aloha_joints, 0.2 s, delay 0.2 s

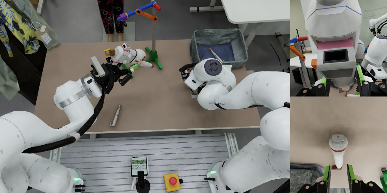R joints 39 -10 -25 -153 -37 169 -136, 493 -270 63, 42 4 -91, -9 100 0, 35. L joints -19 -31 -11 -154 -142 123 151, 399 29 355, 43 -88 20, -89 -45 -5, 48. Camera -140 -8 1093, 45 -1 -89, -4 -100 -1
[-0.324, -0.537, -0.190, -2.696, -2.471, 2.145, 2.627, 0.55, 0.687, -0.176, -0.442, -2.664, -0.654, 2.942, -2.376, 0.40]

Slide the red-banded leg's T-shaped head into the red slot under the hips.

[-0.324, -0.537, -0.190, -2.696, -2.471, 2.145, 2.627, 0.09, 0.673, -0.011, -0.446, -2.612, -0.688, 3.061, -2.324, 0.40]
